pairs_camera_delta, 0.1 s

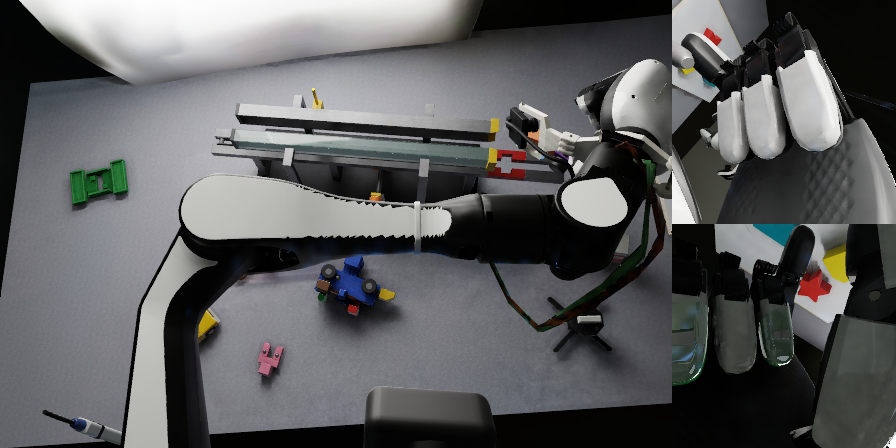R 606 -14 685, -21 42 88, -48 74 -47, 29, tips 48 101 69, 50 47 74, 23 76 8, 36 74 -7, 49 74 -22. L 292 -87 655, 29 26 92, 66 -75 0, 10, tips 27 -97 62, 26 -60 64, 13 -81 2, 28 -79 -10, 44 -78 -23. Camera 852, -11 -29 -95

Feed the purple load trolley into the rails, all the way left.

R: position x=+0 y=+0 z=+0 grip=+6 thumb thumb_x=+0 thumb_y=-1 thumb_z=+0 index index_x=+0 index_y=+0 index_z=+0 | L: position x=+7 y=-10 z=+4 rotation rx=-1.7 ry=-6.3 rz=-7.4 grip=-10 thumb thumb_x=+0 thumb_y=+0 thumb_z=+0 ring ring_x=+0 ring_y=+0 ring_z=+0
